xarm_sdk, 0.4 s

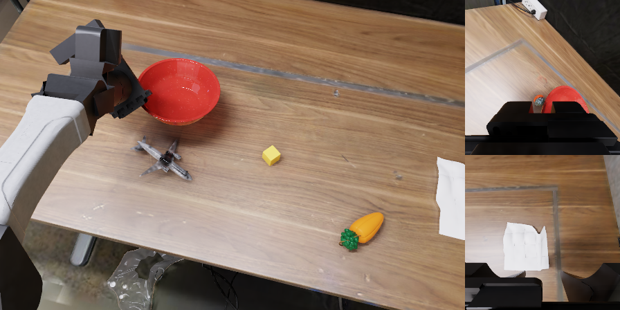R 474 -477 96, 49 2 -87, -2 -100 -3, 74. L 550 270 120, 67 14 -73, 56 -74 38, 6. Camera 155 3 751, 45 10 -89, 22 -98 0
right.set_servo_cartesian([474.2, -477.1, 96.1, -178.0, -29.4, -1.9])
right.set_gripper_position(850)
left.set_servo_cartesian([549.7, 269.6, 119.6, 152.7, -35.0, 53.8])
left.set_gripper_position(64)

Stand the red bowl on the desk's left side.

right.set_servo_cartesian([469.1, -420.5, 126.4, -179.9, -31.4, -10.0])
left.set_servo_cartesian([528.5, 324.4, 149.0, 147.5, -38.0, 54.4])
left.set_gripper_position(0)
